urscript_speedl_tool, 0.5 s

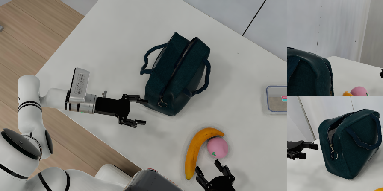R 185 905 42, -40 47 79, 91 26 31, 59. L -6 892 205, 98 17 -12, -10 -14 -99, 59. Camera 1029, 0 96 27, 100 0 0

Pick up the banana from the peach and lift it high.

speedl(in_tool([-0.032, -0.039, 0.004, -0.33, -0.53, 0.33]), a=5) # right
rq_move(0) # right
speedl(in_tool([0.000, 0.000, 0.000, 0.00, 0.00, 0.00]), a=5) # left
rq_move(0) # left
